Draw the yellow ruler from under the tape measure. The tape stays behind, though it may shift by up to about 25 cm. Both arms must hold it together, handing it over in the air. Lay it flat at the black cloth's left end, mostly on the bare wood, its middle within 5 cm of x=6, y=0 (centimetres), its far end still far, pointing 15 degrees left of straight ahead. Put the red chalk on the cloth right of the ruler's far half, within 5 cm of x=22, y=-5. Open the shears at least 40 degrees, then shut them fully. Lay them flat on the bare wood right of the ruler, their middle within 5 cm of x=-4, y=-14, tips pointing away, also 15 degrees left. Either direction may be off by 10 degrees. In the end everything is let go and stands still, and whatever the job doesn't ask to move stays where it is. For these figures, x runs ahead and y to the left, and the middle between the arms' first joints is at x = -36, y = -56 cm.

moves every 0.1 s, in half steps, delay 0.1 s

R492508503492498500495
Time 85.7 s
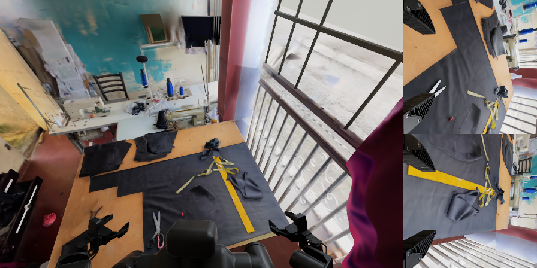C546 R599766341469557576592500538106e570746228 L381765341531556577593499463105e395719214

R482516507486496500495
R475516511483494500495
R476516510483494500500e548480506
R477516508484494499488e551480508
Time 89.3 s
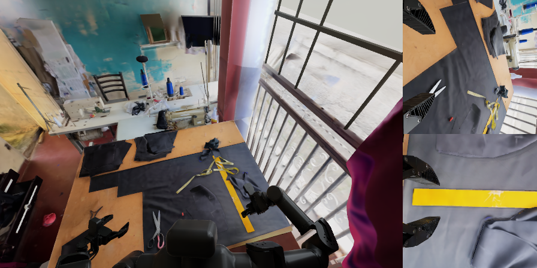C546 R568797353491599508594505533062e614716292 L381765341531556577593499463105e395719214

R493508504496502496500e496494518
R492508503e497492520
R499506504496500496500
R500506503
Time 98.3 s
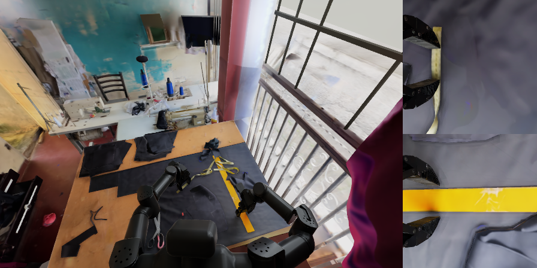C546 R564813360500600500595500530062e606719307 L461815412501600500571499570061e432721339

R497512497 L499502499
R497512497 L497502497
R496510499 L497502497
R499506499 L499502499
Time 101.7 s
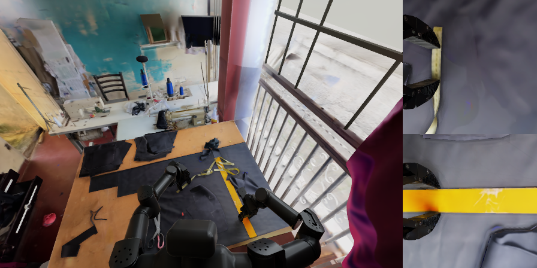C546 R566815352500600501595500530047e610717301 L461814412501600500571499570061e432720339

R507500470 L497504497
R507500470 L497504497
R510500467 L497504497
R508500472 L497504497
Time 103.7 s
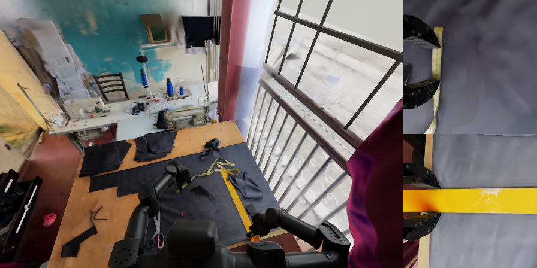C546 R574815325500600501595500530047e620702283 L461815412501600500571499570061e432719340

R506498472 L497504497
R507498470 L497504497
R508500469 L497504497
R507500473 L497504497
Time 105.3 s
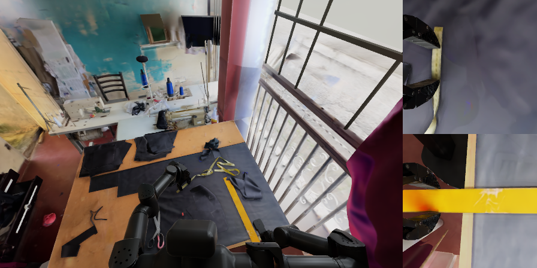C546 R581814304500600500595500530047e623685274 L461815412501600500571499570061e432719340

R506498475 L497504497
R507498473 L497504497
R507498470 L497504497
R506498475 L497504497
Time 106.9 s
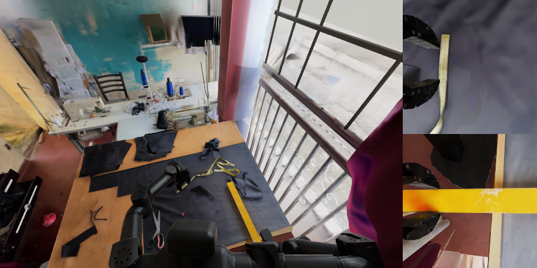C546 R585805289500600500595500530047e619665270 L461809409499600500571501571061e422719339

R497472506 L523474489501502499509
R499470504 L523474486501502499509
R500468506 L523474483500502497507
R499472504 L518476487e482486501
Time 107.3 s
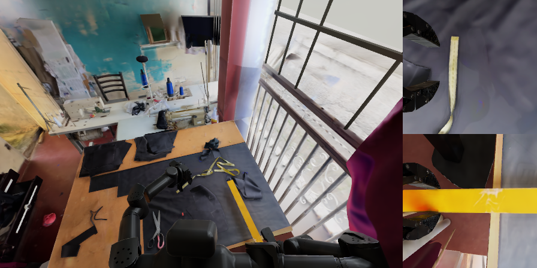C546 R585799289500600500595500530047e617660268 L464805406499600499571501570068e418719338

R497484506 L521476487e483484503
R497494506 L517474489
R499498504 L520472486
R497498503 L518476487
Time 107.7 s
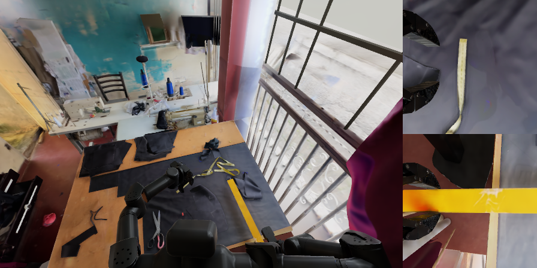C546 R585797289500600500595500530047e616657267 L466802402500600499571501570069e415718338

R497498503 L521474487
R497498503 L520474486
L521474484
L518476487
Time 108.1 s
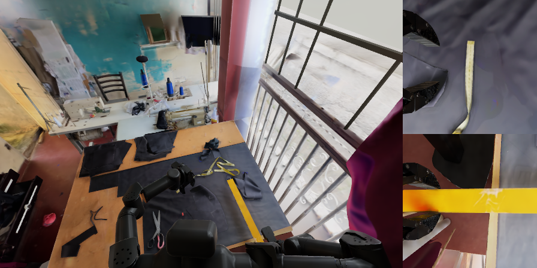C546 R585796290500600500595500530047e616657267 L469799399500600499571501570069e413718337

L520476486501500499507e490482504
L520474486501500499507e489478506
L518472487503502500506
L517474489
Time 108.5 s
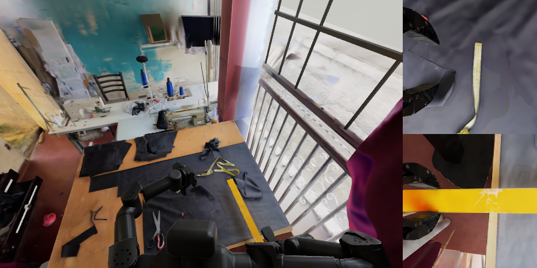C546 R585796290500600500595500530047e616657267 L472796395500600499571501571075e412716338

L516478487
L516478490
L514478492
L513478493
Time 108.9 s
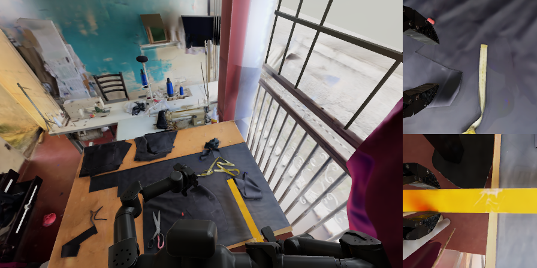C546 R585796290500600500595500530047e616657267 L474794392499600499571501571076e411715338

L511480494e494480506
L511480497e496478507
L508482500
L508484497
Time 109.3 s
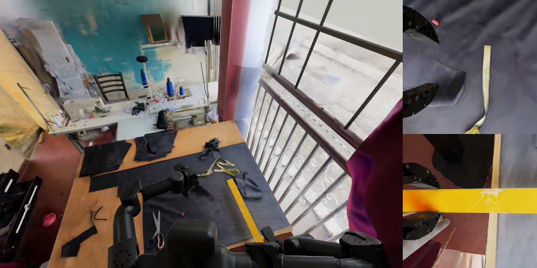C546 R585796290500600500595500530047e616657267 L476792390499600499571501571076e411713338

L510486496
L510486496
L508484497
L508484497
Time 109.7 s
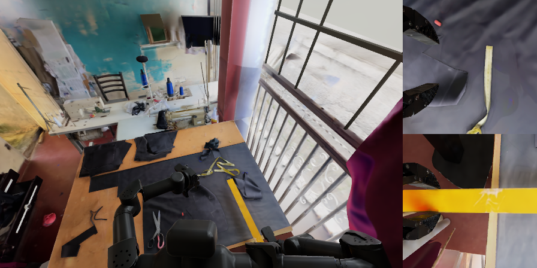C546 R585796290500600500595500530047e616657267 L477791389499600499571501571076e410713338

L508484497
L508484497
L508484500
L508484500e497484506
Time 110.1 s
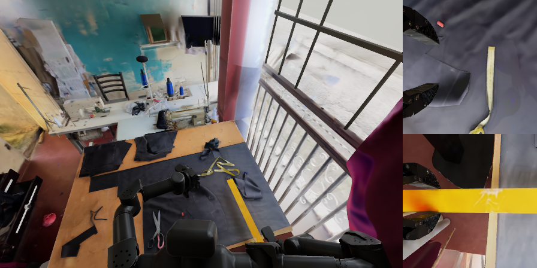C546 R585796290500600500595500530047e616657267 L478790388499600499571501570076e410713338

L510484499e497482506
L507484499
L508486497
L508486497
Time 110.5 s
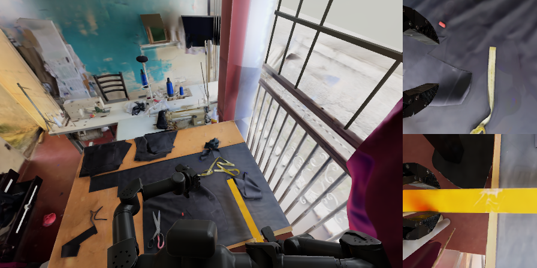C546 R585796290500600500595500530047e616657267 L478789387499600499571501571076e410711339

L507488499
L504490501
L504490501
L504490501
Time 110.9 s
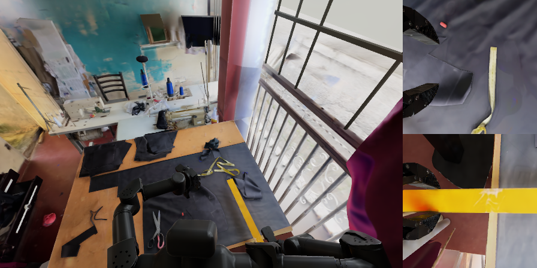C546 R585796290500600500595500530047e616657267 L479788387500600500571501570076e410711339

L504494501
L503496503
L501496501
hold
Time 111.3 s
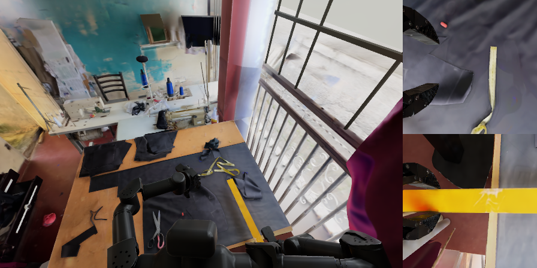C546 R585796290500600500595500530047e616657267 L479788387500600500571500570076e410711339

hold
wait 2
R503500503e500500503
R507498507500500497490e499498507
R514496511500500494490e499494516
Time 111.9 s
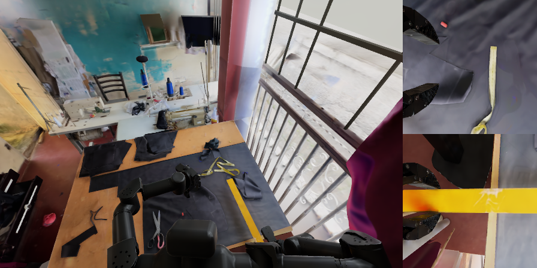C546 R585796290500600500595500530047e616656268 L479787387500600500571500570076e410710339

R518494518499498493490e496490524
R523492525499496493490e493486533
R523490534500496492490e492484540
R520488537500496489490e492486545
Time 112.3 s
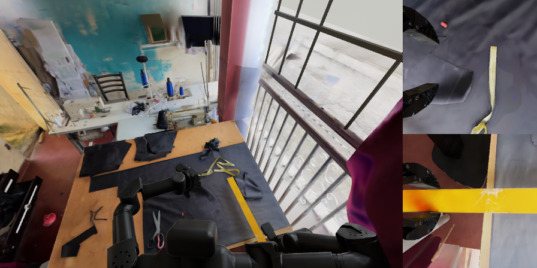C546 R588795295504600500595496531047e615654273 L479787387500600500571500570076e410710339

R513488544501494490490e489488551
R506490548500492492490e487490558
R499494552500490492490e484494564
R484496555500488494490e484498566
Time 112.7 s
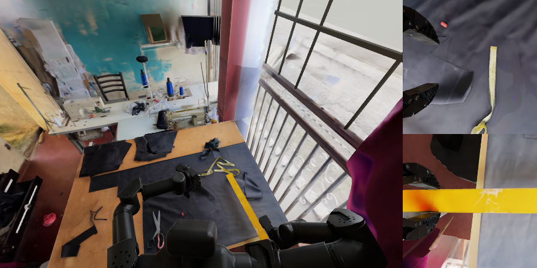C546 R590792304510599501593490535047e613652283 L479787387500600500571500570076e410710339

R472498554500490497490e483502568
R460500554501490499490e480506568
R449504551500488500490e480512568
R436508544499488504490e480518568
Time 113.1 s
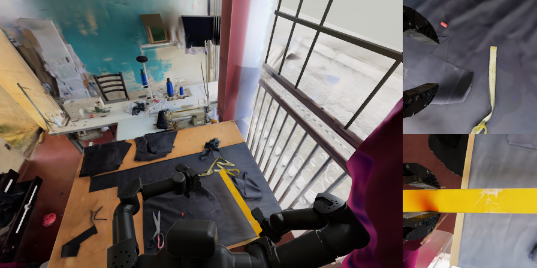C546 R583791315512599502590488541047e609652296 L479787387500600500571500570076e410710339

R429508540497490506490e479522564
R424508531497492506490e480524559
R421510525499490507490e480528554
R419510518499492510490e483528548
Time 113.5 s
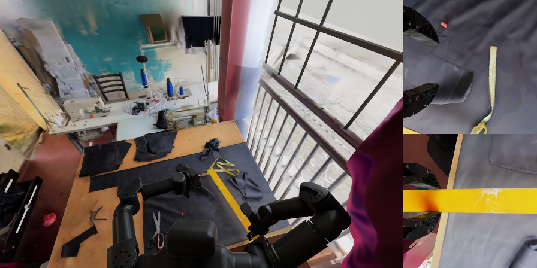C546 R569793322508600502588492547047e605656308 L479787387500600500571500570076e410710339

R426508514497494508490e484526541
R435506508497496508490e486524534
R445504504497496508490e489520525
R459502501497498506490e493516518
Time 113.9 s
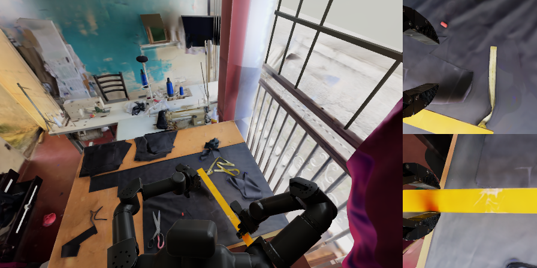C546 R555794325502600501586498551047e602661315 L479787387500600500571500570076e410710339

R476502501e496512513
R492502500e497506506
hold
hold
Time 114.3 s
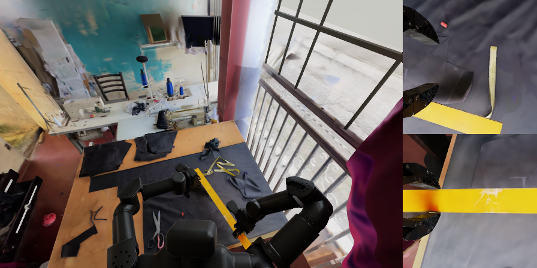C546 R550794325500600500586500552047e601663318 L479787387500600500571500570076e410710339

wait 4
R501502510501498499490e493498507
R499502538501494496490e467490530
R482502572501488493490e432482557
R455502599503482492490e401484576
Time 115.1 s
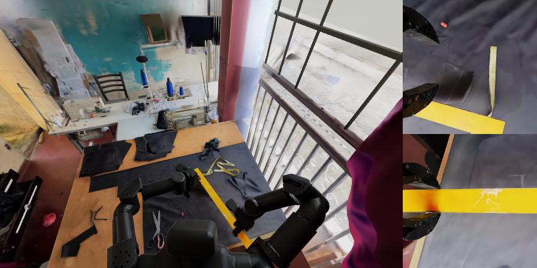C546 R550794329502600500584499554047e596662322 L479787387500600500571500570076e410710339

R414504603504478496490e377492581
R376506588501476501490e367502574
R354506561500478506490e371512561
R361506534497482508490e394516541
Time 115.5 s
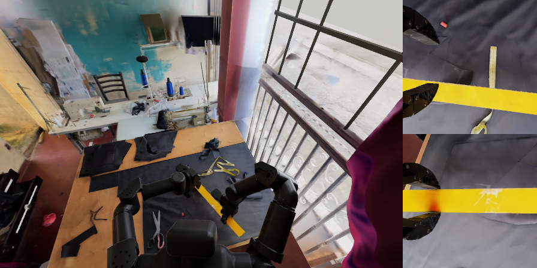C546 R531795347504600501576497565047e574660336 L479787387500600500571500570076e410710339

R404504514499488507490e432512523
R460502506500494503490e472506508
R492502500
hold
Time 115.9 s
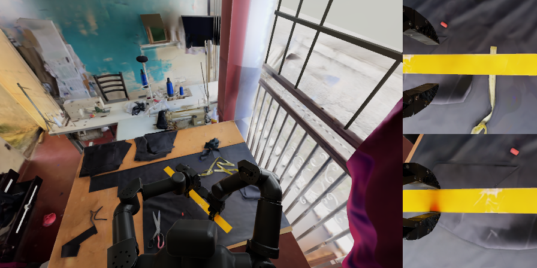C546 R516796350500600500571500570047e561662341 L479787387500600500571500570076e410710339

hold
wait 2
L500516500500498500488
L500528500500498500488
L500536497500498500490
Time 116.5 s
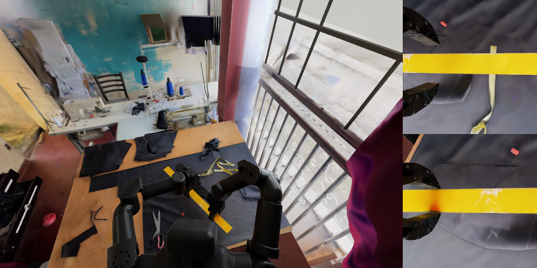C546 R516796350500600500571500570047e561662341 L479788387500600500571500571071e410711339

L500530497
L500526497
L500520497
L500518497
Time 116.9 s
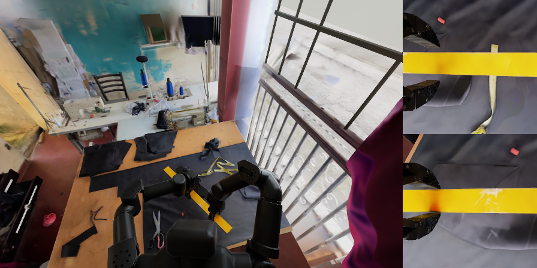C546 R516796350500600500571500570047e561662341 L479793387500600500570500571065e411713339

L501516499
L500516497
L500516497
L500516497
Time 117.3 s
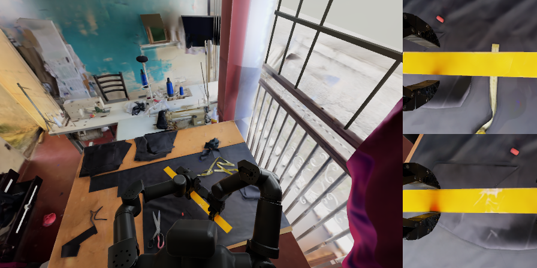C546 R516796350500600500571500570047e561662341 L479795387500600500570500571064e411714338

L500510497
L500506497
L500504500500498500460
L500504500500498500460
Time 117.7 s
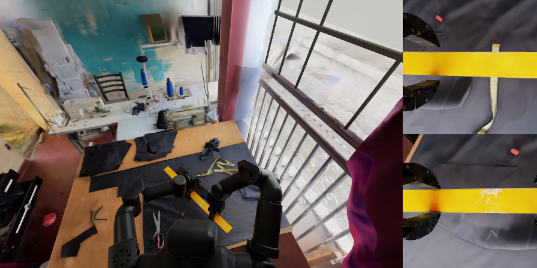C546 R516796350500600500571500570047e561662341 L479796387500600500570500571060e412714338

L501504499500500500460
L501504499500500500460
L500504500500500500460
L500502500500500500460
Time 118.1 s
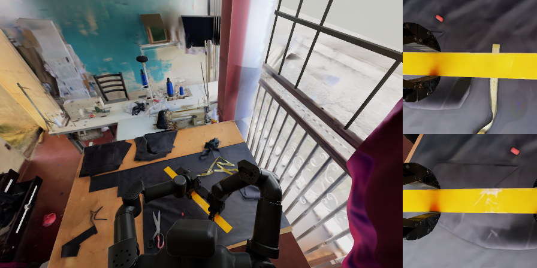C546 R516796350500600500571500570047e561662341 L479797387500600500570500572047e412715338

hold
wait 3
R499498501500500500540
R499498501500500500540
R500500500500500500540
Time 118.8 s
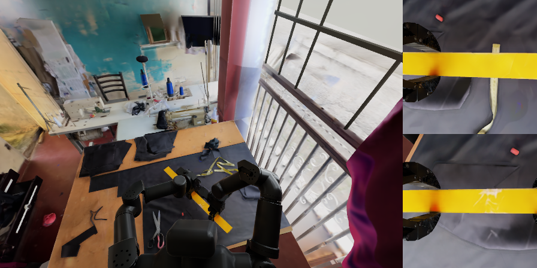C546 R515796350500600500571500570057e561662341 L479797387500600500570500571047e412715338

R504502499500500500540
R504502499499500499526
R503502500499500499516
R503500500500500500507
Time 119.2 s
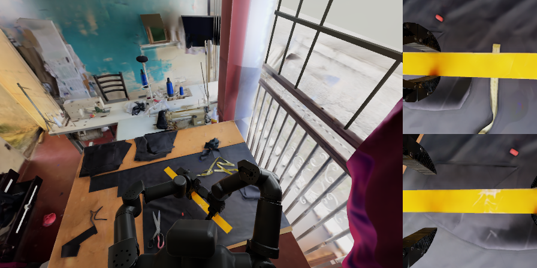C546 R515796350500600500571500570102e561662341 L479797387500600500570500571047e412715338

hold
hold
hold
hold
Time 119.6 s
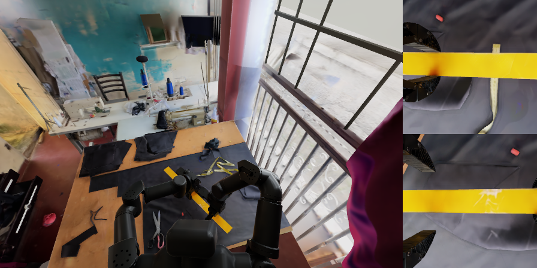C546 R516796350500600500571500571106e561662341 L479797387500600500570500571047e412715338

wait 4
R508500506e501496499
R535494518506502497500e508482492
R574484534511504494500e521462479
R606472538516506493500e534444466
R629460541518510493500e541430453
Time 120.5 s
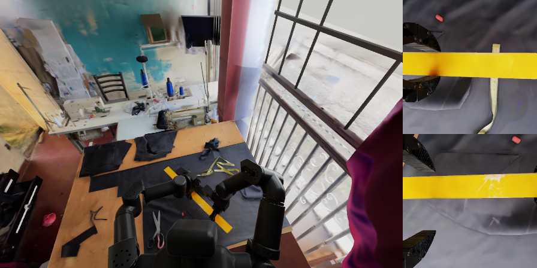C546 R525794355502600505572495569106e564657338 L479797387500600500570500571047e412715338

R640448532518512496500e547424439
R640440518518512499500e554420424
R629436499518514504500e557424412
R605434480517516511500e558430402
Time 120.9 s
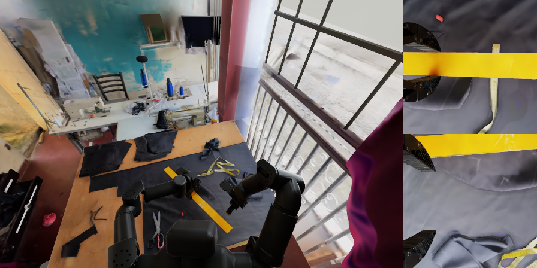C546 R551783361503598519576485563106e574643325 L479797387500600500570500571047e412715338

R579438466516516516500e557442395
R548444458513514521500e554454395
R517452452511512525500e547466400
R496458456513510527500e541478408
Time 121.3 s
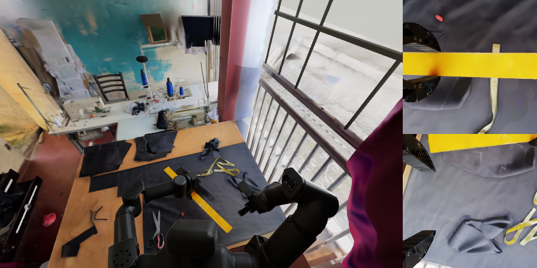C546 R564772355493595529583490555106e584632306 L479797387500600500570500571047e412715338

R482464462511508525500e534486421
R480474472508506520500e525494441
R486484483504504513500e516498465
R493494490e506498486
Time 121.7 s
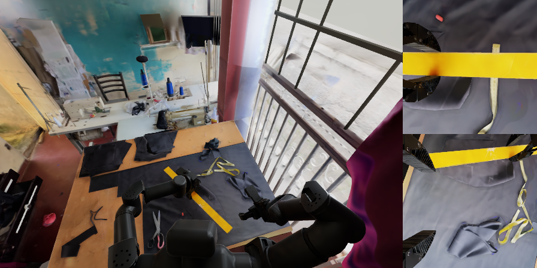C546 R561765349480591536586499551106e591629292 L479797387500600500570500571047e412715338

R497498497
hold
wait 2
L472500497500504500490
L441502494500508500490
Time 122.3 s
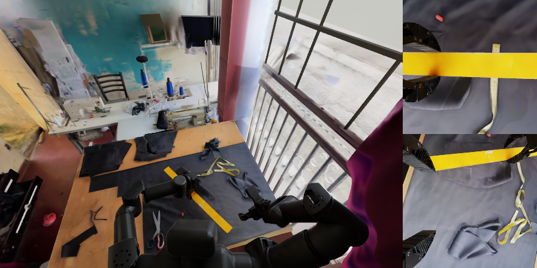C546 R560765348478591537587500550106e591629291 L479797386500600500570500571047e411714338

L424502494500508500490
L451502493
L452502494500506500490
L442502493500510500490
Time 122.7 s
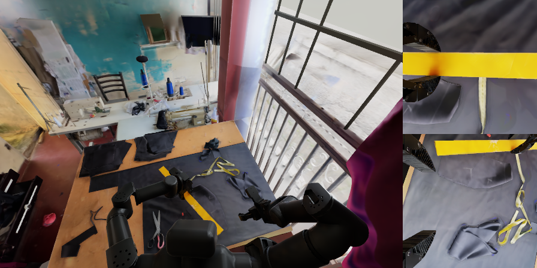C546 R560765348478591537587500550106e591629291 L467797386500600500573500568047e401713334

L424504492500508500490
L451502493e465502476
L451502493500506500490e467502476
L445504490500510500490
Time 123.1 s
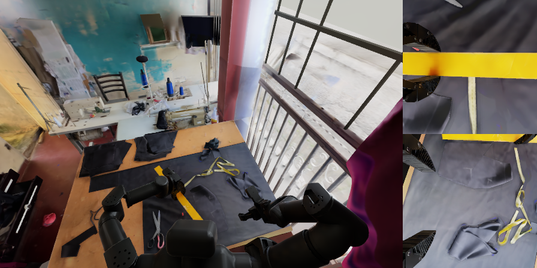C546 R560765348478591537587500550106e591629291 L454797385500600500576500564047e392711329

L425504493500508500490
L451504493
L449502494500506500490
L441502492500510500490
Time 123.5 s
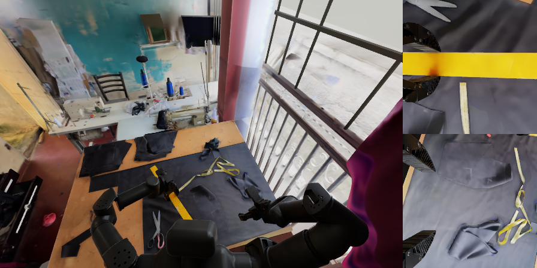C546 R560765348478591537587500550106e591629291 L443797384501600500580499560047e385710324

L422504493500508503490
L449504494
L449502494500506500490
L439502493499508499490
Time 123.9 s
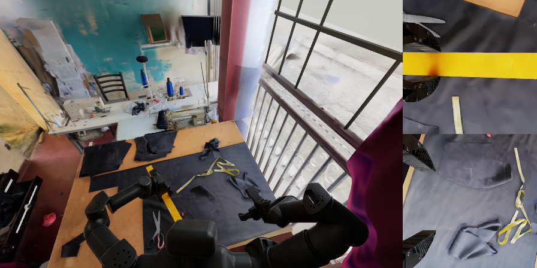C546 R560765348478591537587500550106e591629291 L431798382500600500583500556047e380707320

L421504494500506500490
L448504496e484502479
L448502493500506500490e484504479
L441504492500508500490
